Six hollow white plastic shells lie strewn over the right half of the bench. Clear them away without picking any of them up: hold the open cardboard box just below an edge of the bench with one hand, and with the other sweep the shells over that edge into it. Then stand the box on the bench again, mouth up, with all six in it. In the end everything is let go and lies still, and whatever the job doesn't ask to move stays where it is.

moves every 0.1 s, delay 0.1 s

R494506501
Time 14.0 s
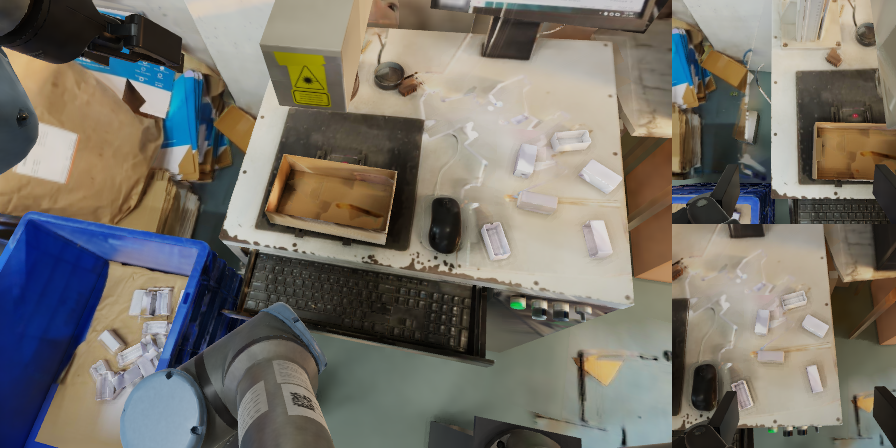C566 R592587311510588547598499480088 L440584340509587548598500480087

R489511503
R474526507502500500493
R464537510504500499493
R453549512504500499487
R450551513504500499493
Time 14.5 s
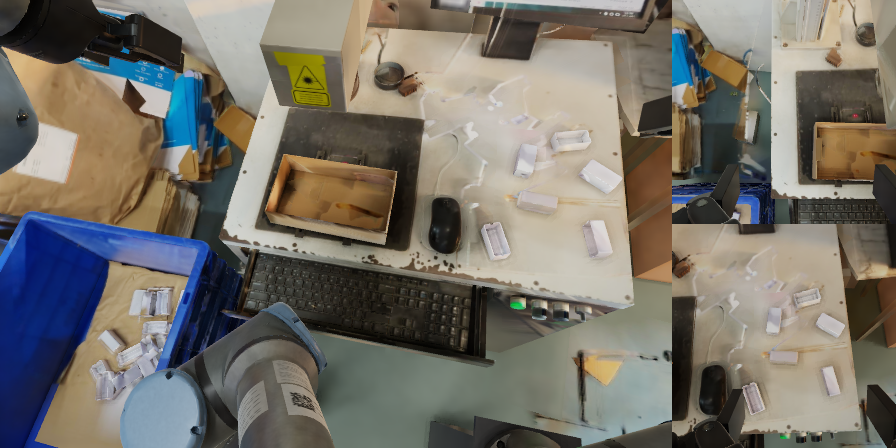C566 R582597314510586549598499480081 L440584340509587548598500480087

R448553514504500500487
R447553514505500499493
R448554514504500499487
R447554514504500499493
R448555514504500500487
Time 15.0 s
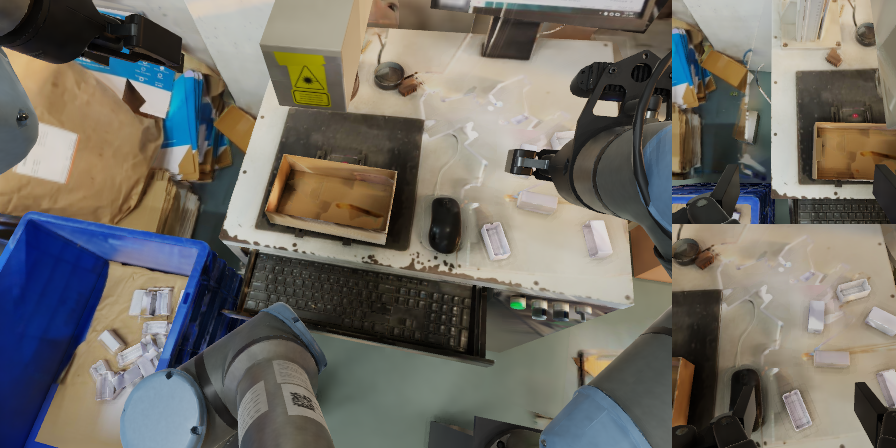C566 R559621320511583555598499480065 L440584340509587548598500480087

R447554513504500499493
R448554513504500499487
R447554513504500499493
R448555514504500499487
R448555514504500499493
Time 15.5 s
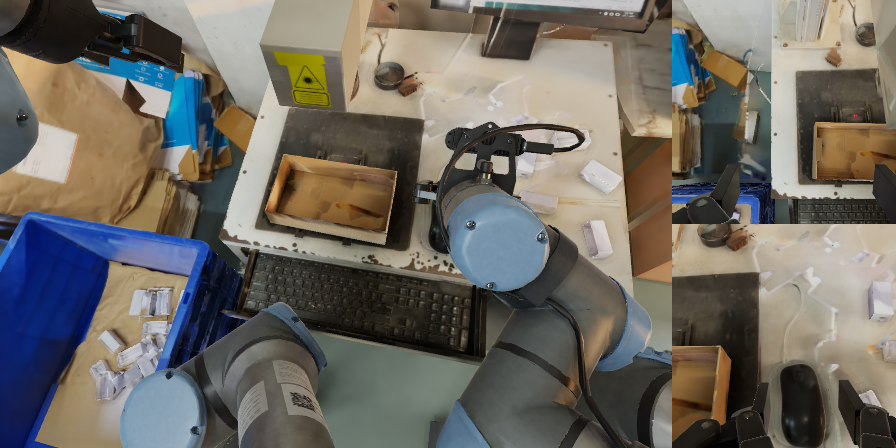C566 R534646326512579560598500480048 L440584340509587548598500480087

R451552513503500499488
R454548512503500499495
R467535508502500499493
R477523506
R490509503
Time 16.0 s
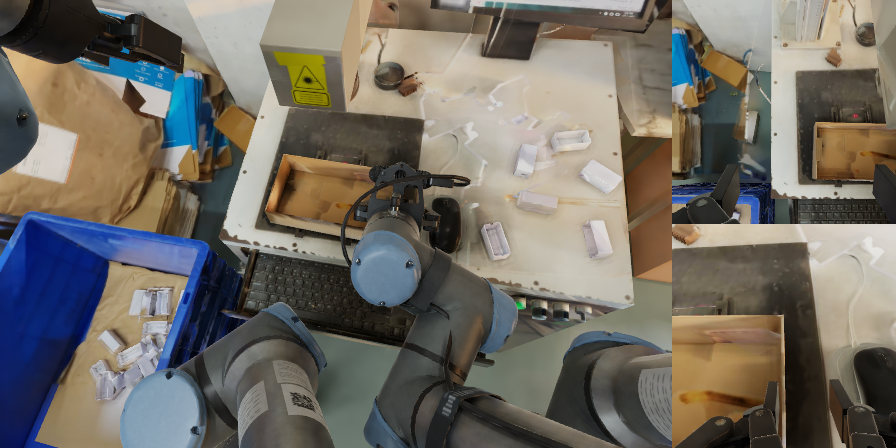C566 R515667331513576564598499481035 L440584340509587548598500480087

R495503502
hold
hold
R499504502
R498509504501500501500
R498519507
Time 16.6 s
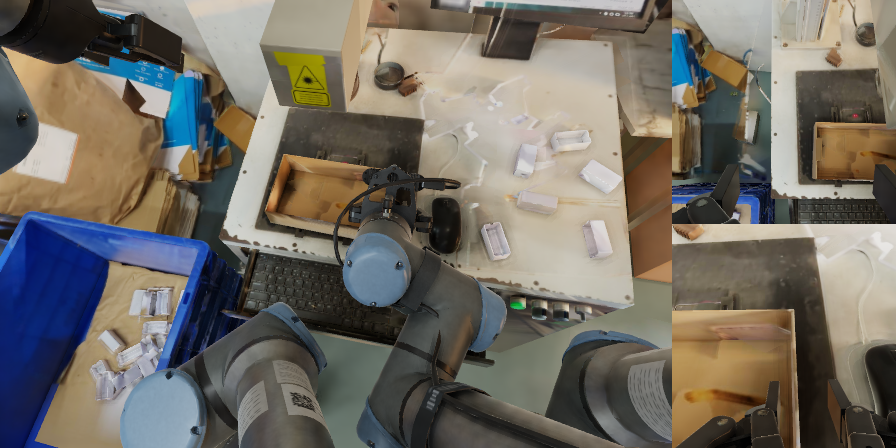C566 R513670332513576564598500480034 L440584340509587548598500480087

R498524508
R499524508501500500466
R499519506501500500466
R500509503500500500467
R501503501499500499482
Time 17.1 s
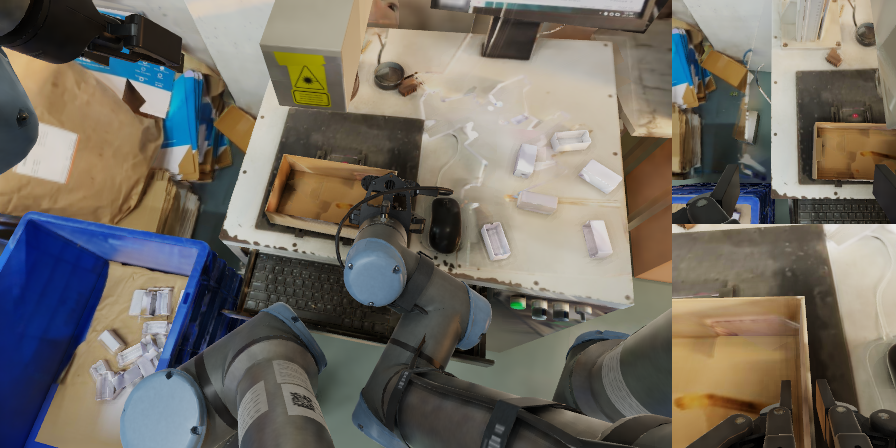C566 R512678335512575565598501481011 L440584340509587548598500480087

hold
hold
hold
hold
R500491500
R500484500
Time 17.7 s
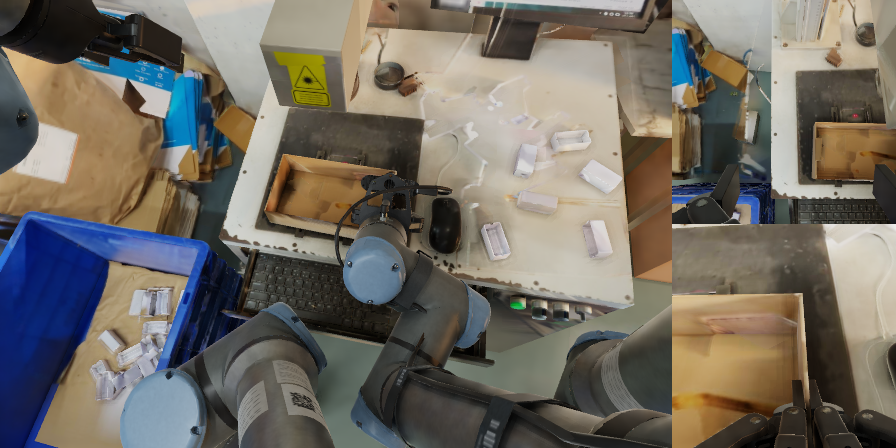C566 R512678335513575565598500481004 L440584340509587548598500480087

R501467501
R503458501
R516461503501495501497
R527474504500492501497
R549490507500485500497
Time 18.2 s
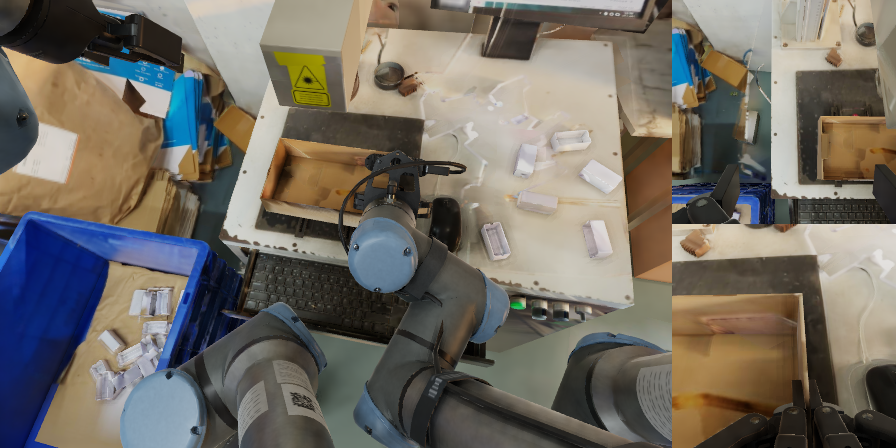C566 R515664336510575565599501484004 L440584340509587548598500480087

R561496508499482500497
R574502509500477500497
R574501510499477500497
R576502510500476500497 L506506497500501500500
R575502510499476500497 L513511494499503501500
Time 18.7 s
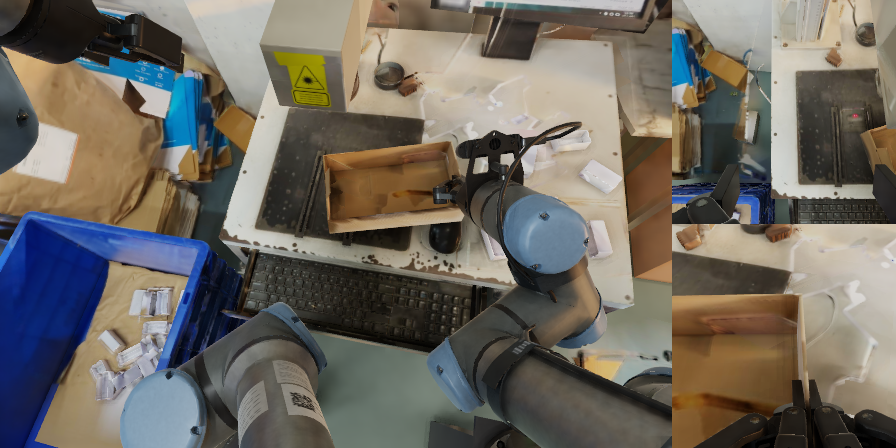C566 R545662340489575565599501515004 L440585340509587548598500480087

R575502510500475501497 L530526487499507502494
R574501510499475501497 L542535482498509502494
R575502510500474501497 L554546477498512502488
R575502509499474500497 L557548476498512503493
R575502509500474500497 L559551475498514503488
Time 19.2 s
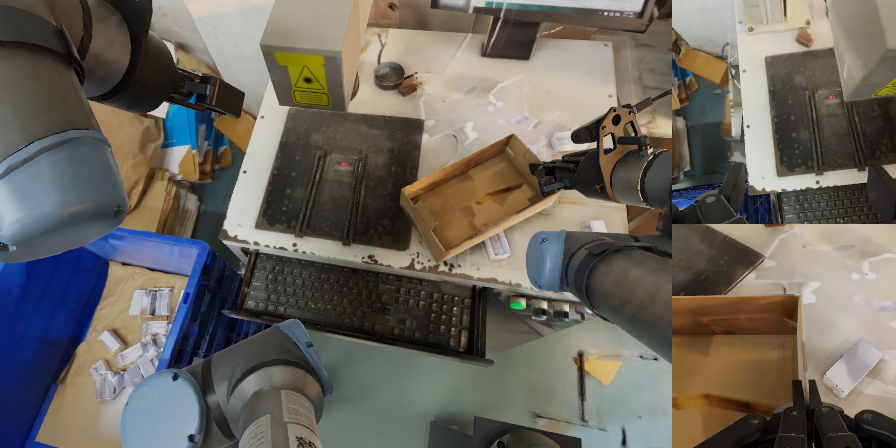C566 R579663345464576555585502553004 L456599333513589544595502468078

R574501509499475501497 L559550476497514503494
R575502510500475501497 L559550477497515503489
R575501510499475501497 L559550478497515503494
R575502509500475501497 L559551478497515503488
R574501509499476501497 L559551479497516504493
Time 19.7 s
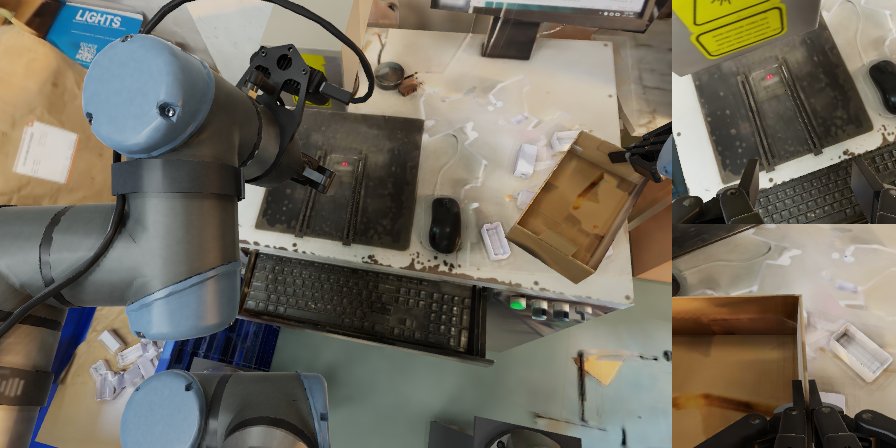C566 R614663350445576535557503582004 L484622322518591537585505447064

R574503509500477501497 L561552480497517504488
R574504509500477500497 L560551482496518504494
R564514507500480501497 L561551484496519504489
R553523507500483502497 L561551486496521505494
R532540505500490504497 L563552491495525505488
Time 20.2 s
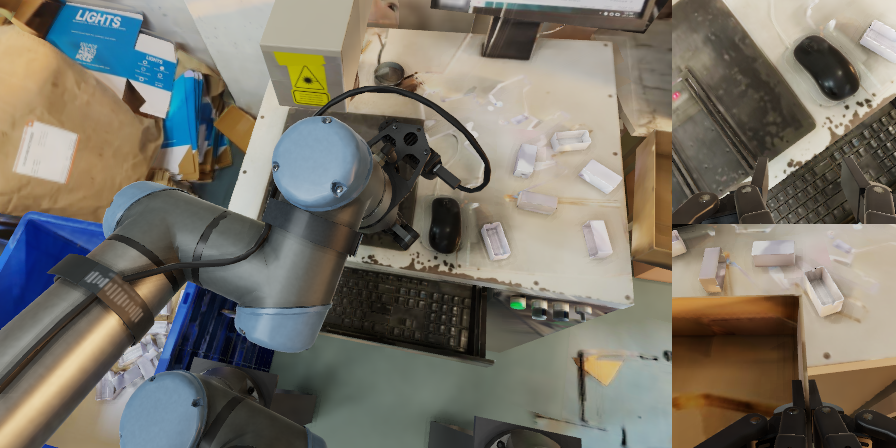C566 R646665354435575514525504597004 L511645314521594526566506425048

R519551504500493504497 L563550496494527506493
R504559501500497504497 L564549503494531506487
R499559502501499504497 L564548506494533507493
R493556501501500504497 L559547507495531506490
R492554500500500504497 L554546506495526506500
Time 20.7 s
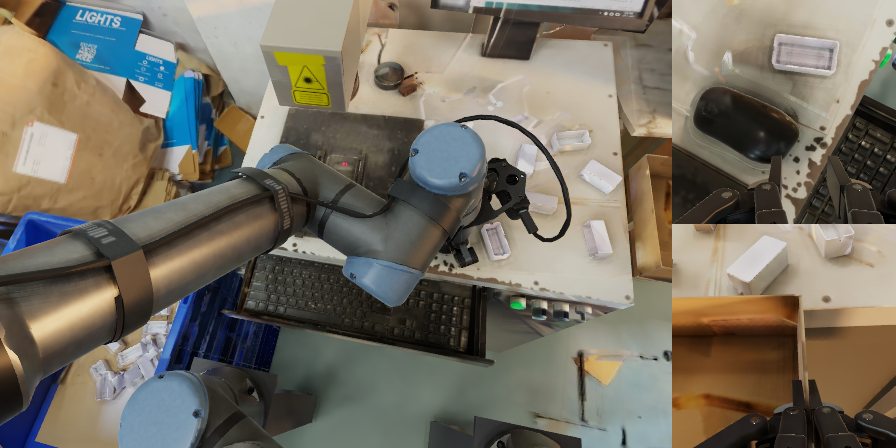C566 R652687355430571509517504599004 L540668313519598508525503403032

R491541500 L536537504497515503500
R491530501 L522527503498507502500
R494515501 L508513501
R497508500 L504505501
R499503499
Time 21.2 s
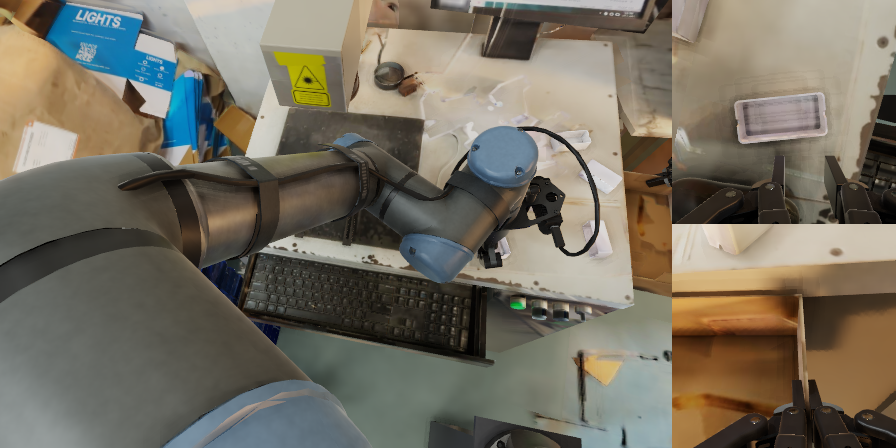C566 R650701356429569509516504599004 L553681315516599500506499400029

R499502499
R499502499
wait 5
R498501500 L499508502500502500500
R497501499 L498516503500504500500
R498501499 L504519503500504498500
L511515501500503495500
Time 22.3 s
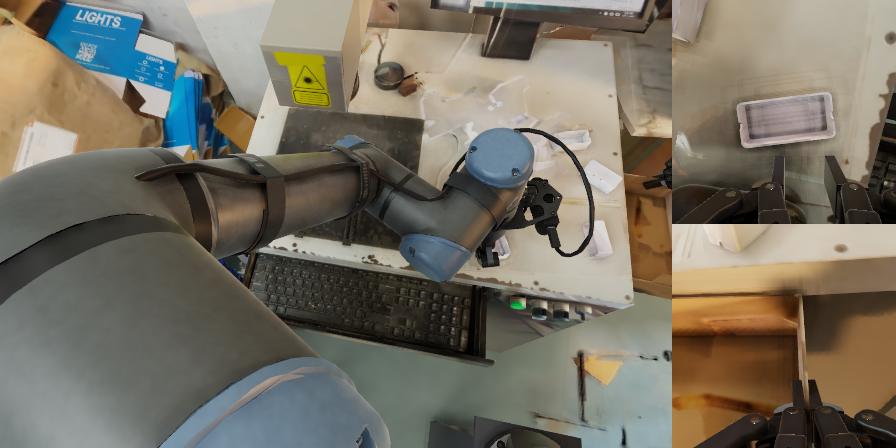C566 R649703355428569509516505599004 L553684316516599500503500400029

R501497501 L531508501500501492500
R501497501 L546503500500501491500
R501498501 L560500500500500494500
R500498501 L561500499
L562501499500501500500
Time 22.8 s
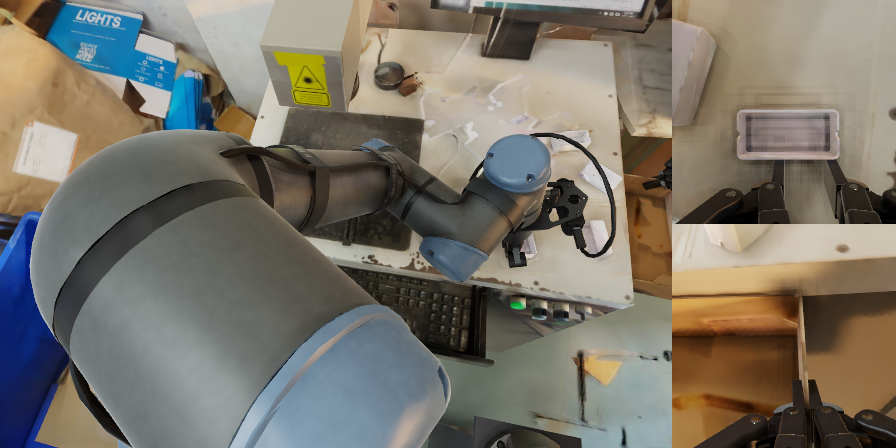C566 R649703355428569509516505599004 L571687317526597500501500400029

L561502499500502500500
L562501499500503496500
L561501498499502493500
L560500497499501486500
L560499497499501481500
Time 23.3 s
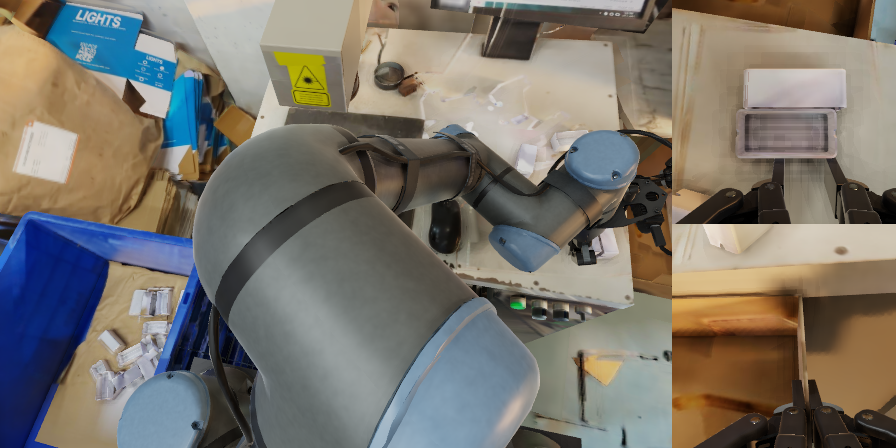C566 R649702355428569509516504599004 L599687317532595500499500400029

L559499497500501477500
L558499498499500477500
L556500497499500476500
L555500498499500475500
L544500497500500480500
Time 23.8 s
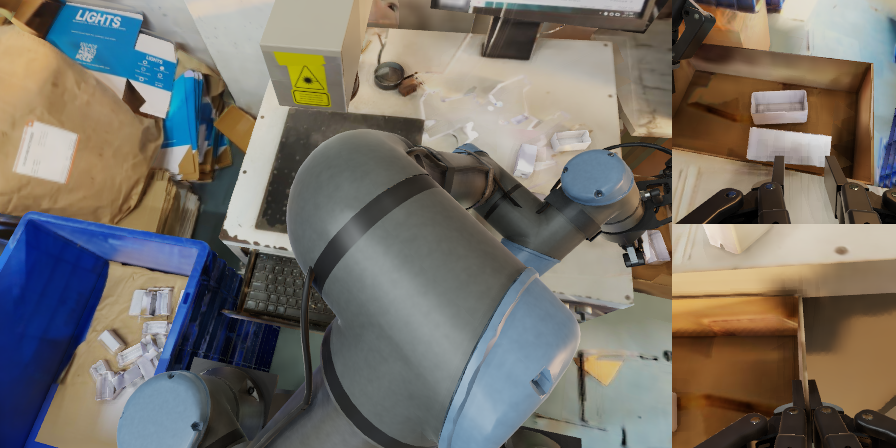C566 R649702355428569509516505599004 L626686316564577499498500400029

L532500498499500486500
L508495499499500497500
L492491500500501504500
L467480504501501514500
L453470508501501520500
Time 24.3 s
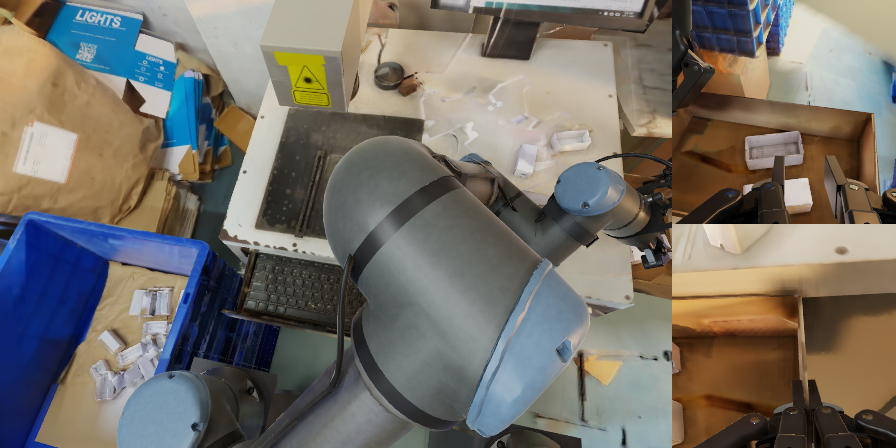C566 R649702355428569509516505599004 L633684316572570498498500400029

R502500510 L436473516501502523500
R504500520 L430482522501503523500
R506501527 L426493528501504521495
R505503526 L426496529502503521495
R503503517 L425499531502503520493
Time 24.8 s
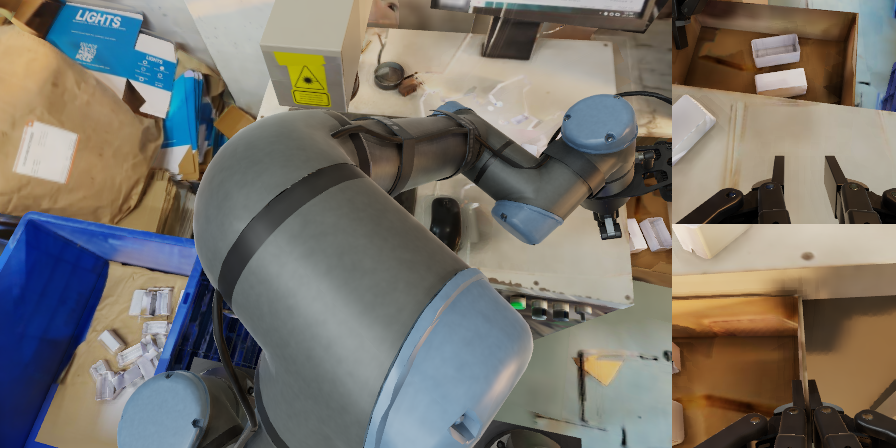C566 R650701362428569509516504599004 L604676325543590497494500400026

R501503507 L426499530502503520500
R500503499 L431502529501503518500
R500503499 L435506526501503517500
R500502499 L455510518500502510500
L471512510500501505500
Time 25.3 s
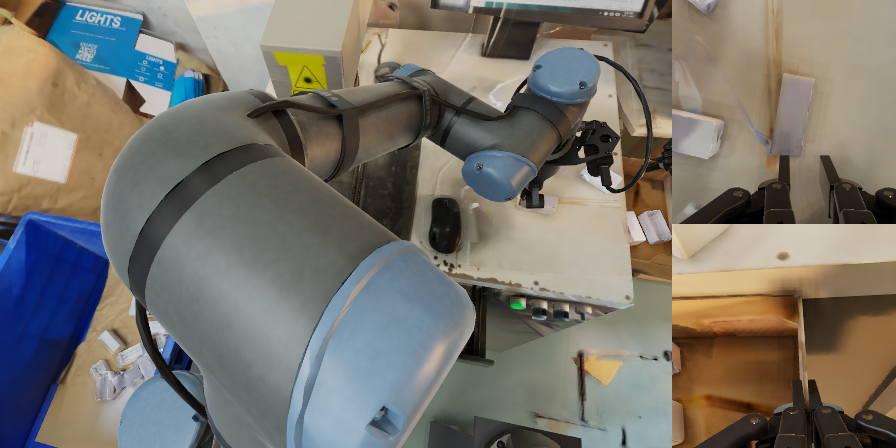C566 R650702365428569509516504599004 L572677338516599498489500401022

L489509502
L495504500
hold
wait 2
R499500492 L503508501500504501493
R497500483 L505516503500507502493
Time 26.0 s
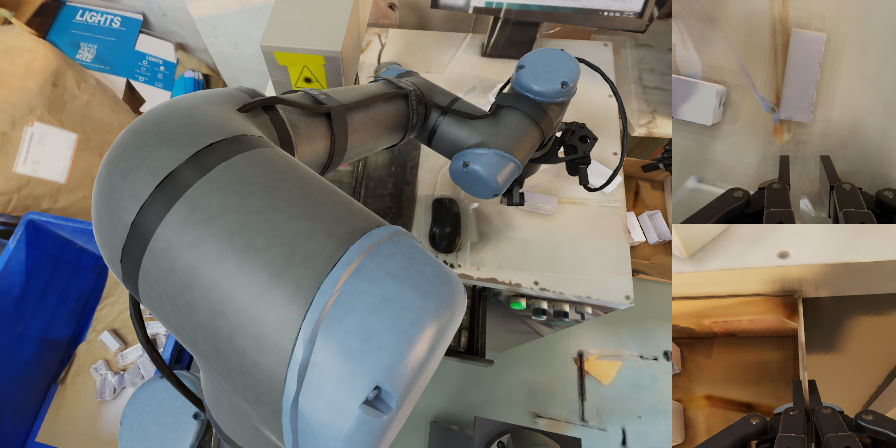C566 R650702365428569509516505599004 L567680340513599498488500401022

R496499477 L511522504500510501489
R497496478502500499497 L514522503500510499495
R499496487 L530513497498505492500
R500496495 L542505492497501487500
R501497502 L555499488497496489500
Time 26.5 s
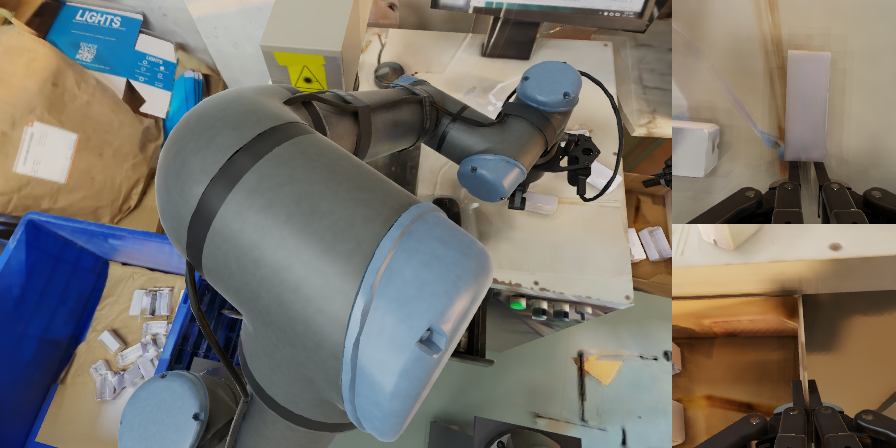C566 R649703356428569509516504599004 L575687341517598496477500403010

R500497501 L558500487499496494500
R500497501 L562500488499495496500
R500497501 L561501488499495494500
R500498501 L561500490498495486500
L561500490497495481500
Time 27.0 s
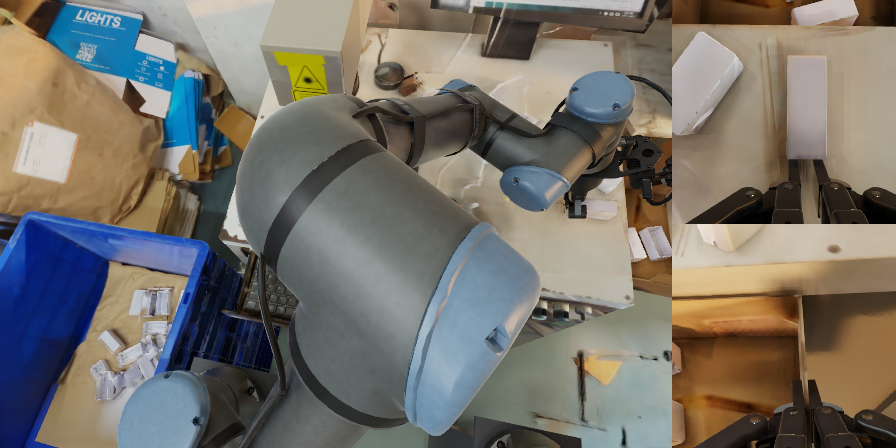C566 R649702356429569510516503599004 L602687335530595495484500401010

L558499492496495477500
L558500492497495477500
L556499494497497475500
L556499494497499474500
L544499496498500480500
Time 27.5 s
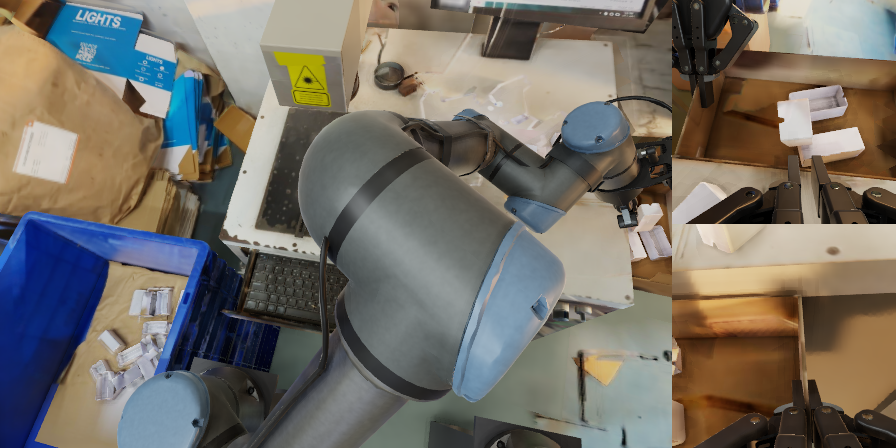C566 R649702357429569510516503599004 L629686332562578494490500400010

L532500497499500486500
L508495499500500497500
L492490501500501504500
L465478508502502516500
L450469515503504522500
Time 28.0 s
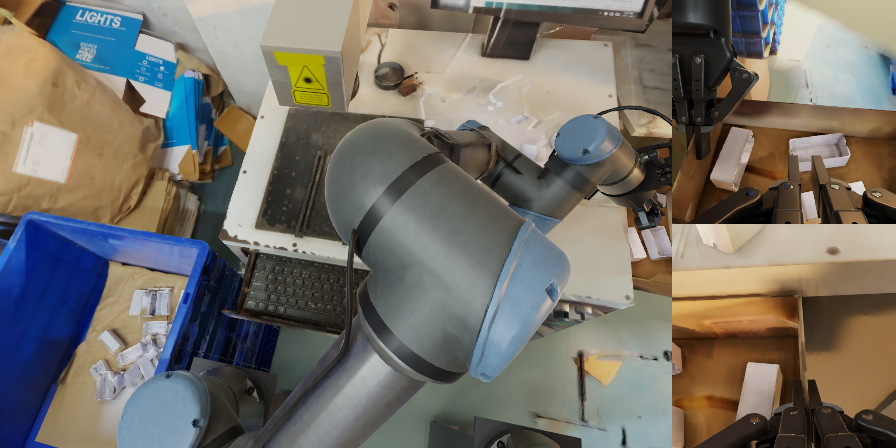C566 R649702357429569510516503599004 L636684332570571493490500401010

L434473527505506528505
L431484536506507529505
L429493544508508529509
L429495544508509528505
L429497545508509528509
